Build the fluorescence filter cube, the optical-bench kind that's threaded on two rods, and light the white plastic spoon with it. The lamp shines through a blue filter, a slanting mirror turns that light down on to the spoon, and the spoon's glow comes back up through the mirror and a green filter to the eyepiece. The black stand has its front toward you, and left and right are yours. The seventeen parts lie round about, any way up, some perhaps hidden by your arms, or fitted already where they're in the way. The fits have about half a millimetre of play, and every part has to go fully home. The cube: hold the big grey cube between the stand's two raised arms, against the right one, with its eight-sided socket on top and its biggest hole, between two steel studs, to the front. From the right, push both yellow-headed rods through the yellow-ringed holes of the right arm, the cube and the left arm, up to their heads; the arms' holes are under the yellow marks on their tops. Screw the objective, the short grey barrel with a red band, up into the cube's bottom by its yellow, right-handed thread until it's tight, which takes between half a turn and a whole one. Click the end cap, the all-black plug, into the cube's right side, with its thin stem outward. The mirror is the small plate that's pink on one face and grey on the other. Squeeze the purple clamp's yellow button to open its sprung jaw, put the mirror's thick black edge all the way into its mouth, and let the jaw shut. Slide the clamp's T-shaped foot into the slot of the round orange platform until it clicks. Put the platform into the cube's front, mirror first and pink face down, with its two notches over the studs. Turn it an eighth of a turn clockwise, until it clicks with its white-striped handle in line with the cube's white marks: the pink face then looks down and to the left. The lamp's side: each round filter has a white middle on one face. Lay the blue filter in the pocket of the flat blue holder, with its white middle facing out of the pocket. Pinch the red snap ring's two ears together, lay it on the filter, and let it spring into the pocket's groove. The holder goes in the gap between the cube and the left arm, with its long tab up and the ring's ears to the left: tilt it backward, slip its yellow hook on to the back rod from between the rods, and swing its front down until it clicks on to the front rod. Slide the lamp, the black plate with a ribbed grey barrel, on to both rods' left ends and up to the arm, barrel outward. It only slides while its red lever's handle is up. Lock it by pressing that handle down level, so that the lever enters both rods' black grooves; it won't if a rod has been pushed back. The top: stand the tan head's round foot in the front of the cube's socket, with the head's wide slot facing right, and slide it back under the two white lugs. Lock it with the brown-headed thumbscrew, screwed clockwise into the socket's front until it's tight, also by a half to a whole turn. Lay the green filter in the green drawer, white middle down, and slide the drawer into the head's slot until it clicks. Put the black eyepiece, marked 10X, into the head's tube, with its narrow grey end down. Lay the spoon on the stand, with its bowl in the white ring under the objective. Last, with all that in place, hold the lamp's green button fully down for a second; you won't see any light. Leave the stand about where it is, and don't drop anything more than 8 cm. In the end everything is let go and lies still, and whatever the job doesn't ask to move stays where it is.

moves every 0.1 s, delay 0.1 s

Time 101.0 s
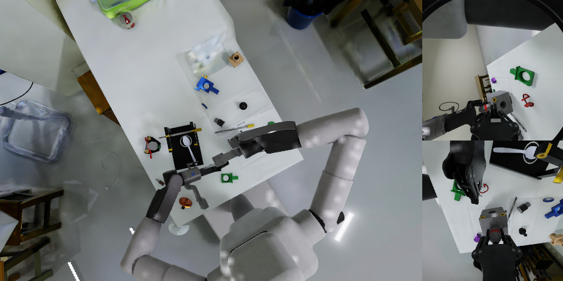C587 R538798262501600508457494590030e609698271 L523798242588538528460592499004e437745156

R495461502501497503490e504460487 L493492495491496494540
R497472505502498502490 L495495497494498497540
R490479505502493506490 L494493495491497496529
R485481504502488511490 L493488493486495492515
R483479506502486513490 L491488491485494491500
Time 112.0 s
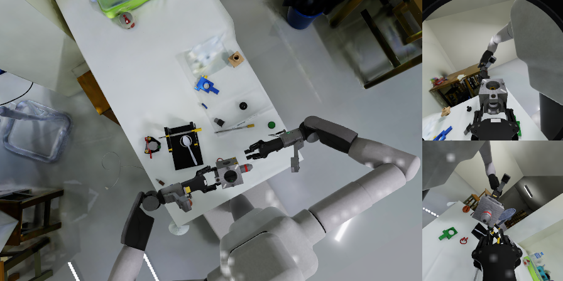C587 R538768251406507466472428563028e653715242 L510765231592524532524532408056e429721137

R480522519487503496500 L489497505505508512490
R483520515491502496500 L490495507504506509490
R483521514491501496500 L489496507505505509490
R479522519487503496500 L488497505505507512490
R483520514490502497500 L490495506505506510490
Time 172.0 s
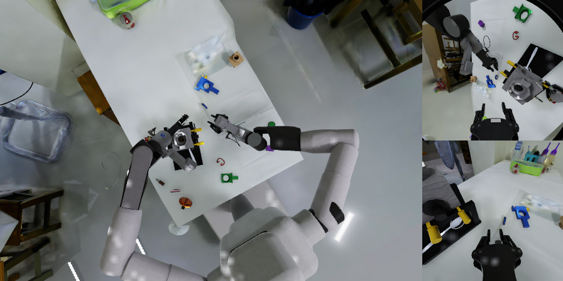C587 R503811294429555544551497586025e624742261 L477764286533580551437559450050e436703174

R500512512500511503500 L498500510503493491500
R501510505500506501500 L498500506502496495500
R501508504500505500500 L498500506502496496500
R501507506500506501500 L498500506502496495500
R500507505500505501500 L499500505501496495500
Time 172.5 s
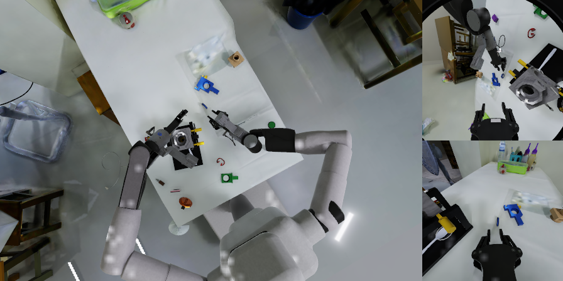C587 R503814300435552555564499577025e620746260 L477764290538572558449568448050e436706174

R501507505500504501500 L498500505501496496500
R501506505500505501500 L499499505502497496500
R501506505500505501500 L499500504501497496500
R500506504500504501500 L498501504501497496500
R501505503 L498500504501498498500
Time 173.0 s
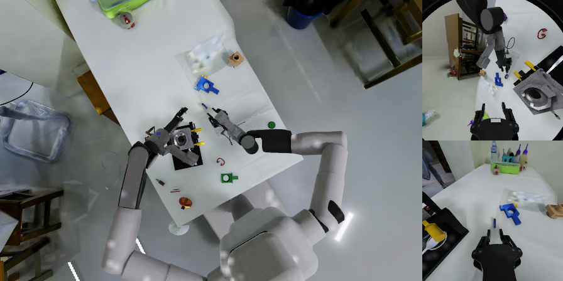C587 R503815303438550561570500571025e618749260 L477763292540568561457573447050e435708173

R501504500e500506496 L498501501
R501503499e501505496
R501504498
R501503498
R500502498
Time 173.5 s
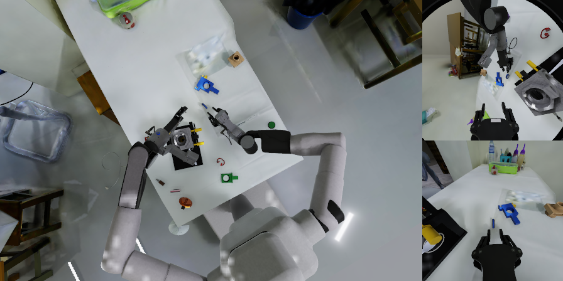C587 R503816304439549562572500570025e617751259 L477763293540567562459574447050e435709173

R500502499
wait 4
R493507505
R488511511
R487510512
R488506511
R491503508
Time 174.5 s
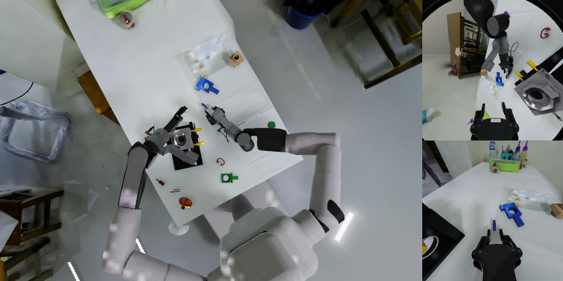C587 R500821307439550562571500570025e613754259 L477763293540567562459574447050e435709173

R493502507
R494502507
R494502507
R494501506
R495501506
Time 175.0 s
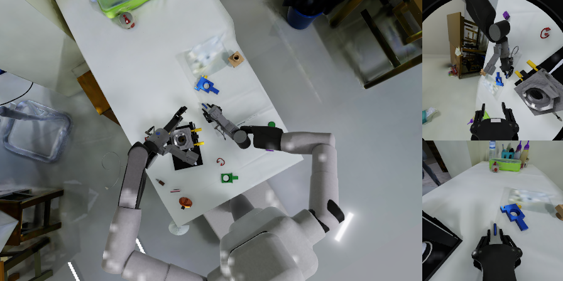C587 R497823309439550562571500570025e609755259 L477763293540567562459574447050e435709173

R495501506
R496500505
R497499503500501500475
R498498502500501500475
R499498502500500500486
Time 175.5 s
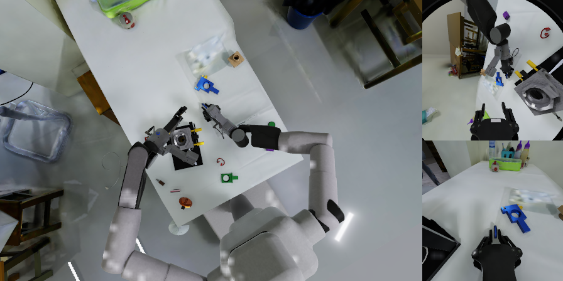C587 R495824311440550562571500570011e607756259 L477763293540567562459574447050e435709173

R500498502500500500494
R500498502500500500494
R500498502500501500494
R500497502
R500497502
R500498501
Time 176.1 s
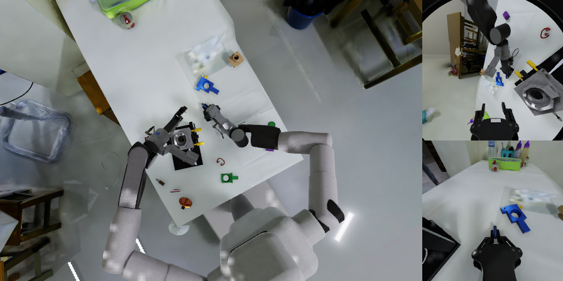C587 R495824311440551562572500570007e607756259 L477763293540567562459574447050e435709173

R500498501
R499498501
R499498501
R500498501
R500498501
R500498501
R500498501
R500498501
R500498502
R500499502
R500499501
hold
R499476500500500503494
R497452499499500505494
R492449498498500512494
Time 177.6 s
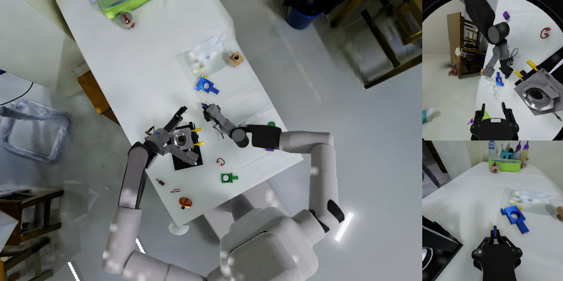C587 R495819310439550561572502569007e608755260 L477763293540567562459574447050e435709173

R488458495497500517494
R490469491496500518494
R490470490496499519494
R490471490495499519494
R491471491495500518494
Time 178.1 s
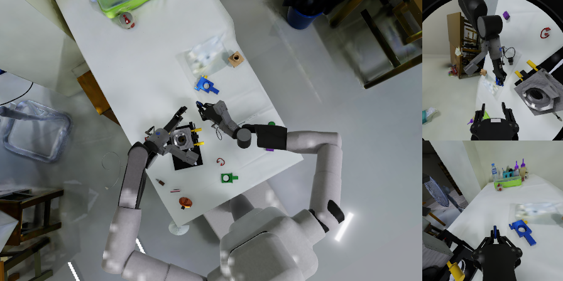C587 R489797308426532559567528569007e614753259 L477763293540567562459574447050e435709173

R490470491495500518494
R489470490495500519494
R489470490495500519494
R488471489495500519494
R488470490495500519494e494516489
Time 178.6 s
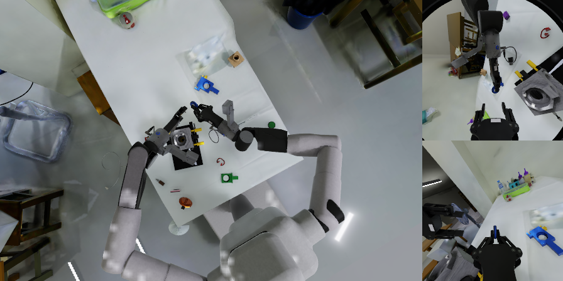C587 R483780304419510558553555565007e615756257 L477763293540567562459574447050e435709173

R488470489495499519494e492517489
R494484493497500511494
R498498497499500503494
R499502499
hold
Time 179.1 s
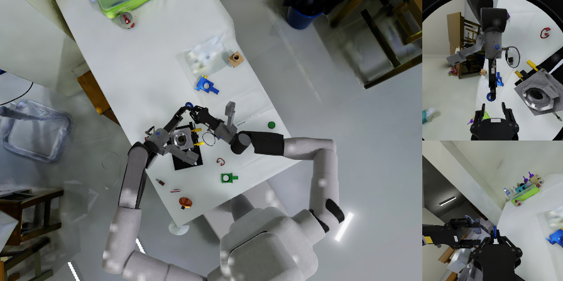C587 R480771301418496557540567563007e612760254 L477763293540567562459574447050e435709173

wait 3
L501501502503505505500
L502502503506510509500
L503502504507512510500
L503502504507512511500
L503502504507511511500
L504502504506511511500
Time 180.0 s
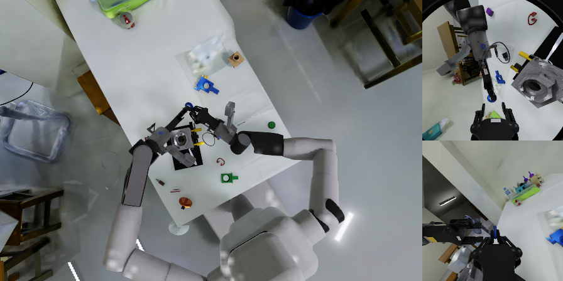C587 R480771301418496557540567563007e612761254 L477765294540567563438570464050e436709175

L503503504506512511500
L504502504507512510500
L503502504507512510500
L504502504506512511500
L504503505506511511500
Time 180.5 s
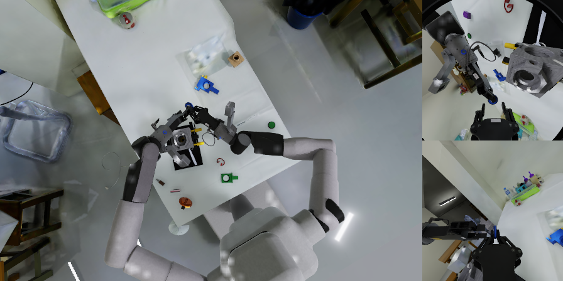C587 R480771301418496557540567563007e612761254 L479766296540567563420559488050e438708178

L505504506507512511500e504503507
L504506505504507506500e503506506
L505505505
L505505505
L504504505
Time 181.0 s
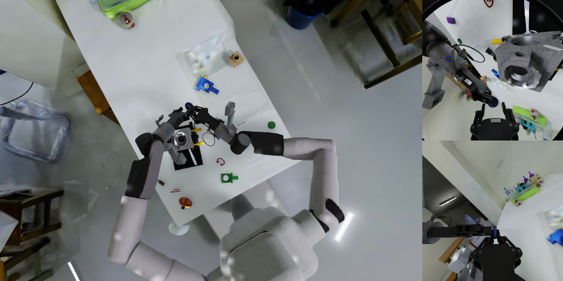C587 R480771301418496557540567563007e612761254 L480768299539567563413549502050e440709181

L504504504
L504505504
L503503503500501500460
L501502501500501500460
L500501500500500500462
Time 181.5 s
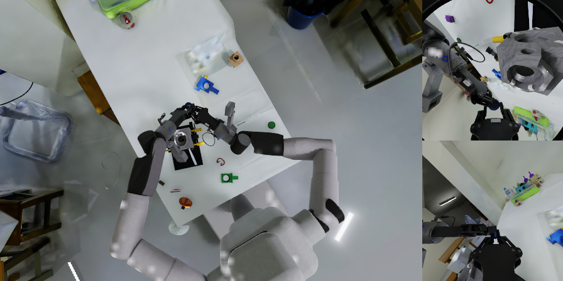C587 R480771301418496557540567563007e612761254 L482770301540567563413549503036e441710183

L501501500500500500466
L501501500500500500466
L501500500500500500466
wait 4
R500500500500500500514
R500500500500500500514
R501500500500500500511
